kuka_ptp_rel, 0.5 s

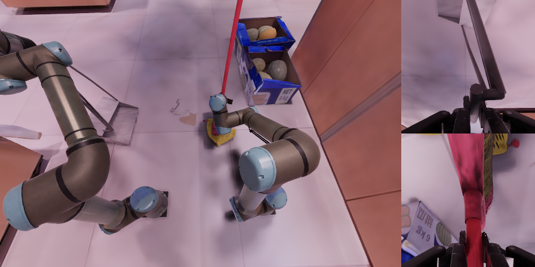R joints 106 -81 118 -168 -113 24, 580 -106 234, 67 -20 -71, 26 96 -2, 21. L joints 119 -87 69 -114 -110 22, 538 656 597, 71 1 -71, -2 100 0, 13. Camera -123 37 1065, 48 0 -87, -2 -100 -1

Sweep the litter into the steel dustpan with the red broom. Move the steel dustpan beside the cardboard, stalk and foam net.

R: PTP_REL {A1 2.51, A2 2.52, A3 -3.50, A4 2.32, A5 -2.19, A6 3.09}
R: GRIP(0.0)
L: PTP_REL {A1 -2.07, A2 1.10, A3 -0.93, A4 -0.30, A5 0.23, A6 -0.39}
L: GRIP(0.0)
